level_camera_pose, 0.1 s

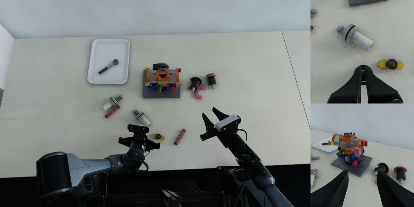R 217 786 243, -44 25 86, 89 1 45, 41. L -45 912 185, 9 79 60, 99 0 -15, 8. Camera 993, 1 94 34, 100 -1 0
R554697311456525586589501545041 L489728296509579560599500485008

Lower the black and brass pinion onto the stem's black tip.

R554697311456525586589501545042 L489727296509579560599499486000
